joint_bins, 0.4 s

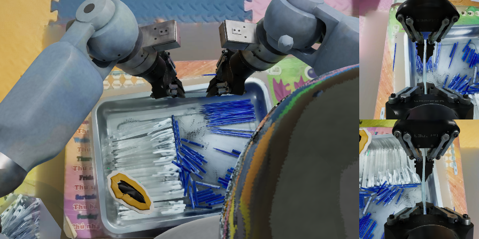R joints -15 61 -34 82 -3 -37 -60, 458 0 109, 0 41 -91, 100 0 0, 6. L joints 27 -61 15 -84 20 32 74, 458 53 112, 0 -40 -92, -100 0 0, 6. Camera 5 84 1130, 36 -2 -93, -6 -100 0

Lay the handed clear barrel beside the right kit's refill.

129 129 127 127 128 127 127 0 128 128 128 128 128 128 128 47
